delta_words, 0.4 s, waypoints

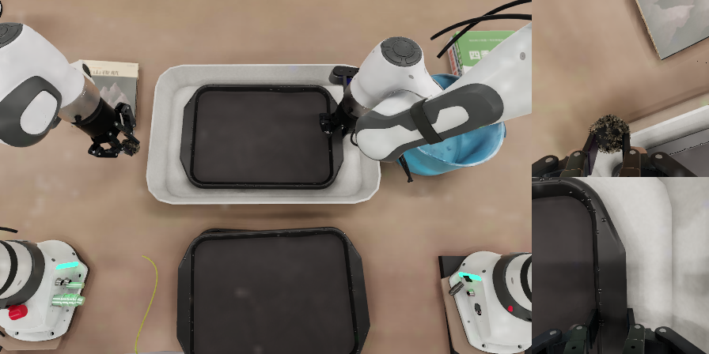R 188 835 369, -11 99 1, 99 11 -1, 34. L -326 750 299, 18 98 -10, 39 2 92, 29. Camera 860, 0 96 28, 100 0 0

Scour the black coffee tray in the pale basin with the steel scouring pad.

R right 3 down 2 near 5 tipnear 1 ccw 1 close 34 L left 41 down 44 near 6 cw 7 tipright 2 close 29
